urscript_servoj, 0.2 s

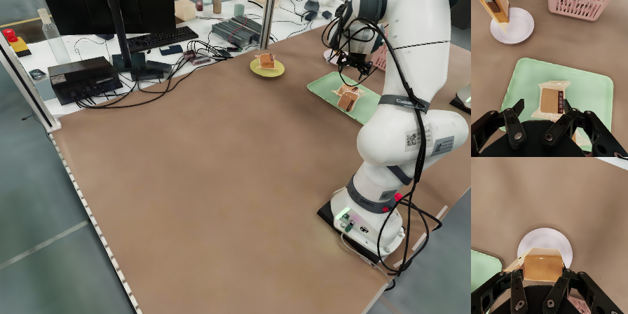R joints 1 39 22 -92 -18 129 9, 653 -289 98, 1 0 -100, 35 -94 0, 72. L joints -23 35 -29 -109 17 156 17, 429 -29 106, 5 -32 -95, -97 -25 3, 88. Camera -61 1135 766, 47 -46 -76, -63 -77 8
servoj([0.0251, 0.6859, 0.3879, -1.6023, -0.3167, 2.2571, 0.1628]) # right
rq_move(46) # right
servoj([-0.4023, 0.6177, -0.5046, -1.9022, 0.2897, 2.7280, 0.2971]) # left
rq_move(0) # left

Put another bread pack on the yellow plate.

servoj([0.0230, 0.6832, 0.3912, -1.6085, -0.3098, 2.2600, 0.1608]) # right
rq_move(48) # right
servoj([-0.4112, 0.5724, -0.5101, -1.9473, 0.3120, 2.6948, 0.3132]) # left
rq_move(1) # left
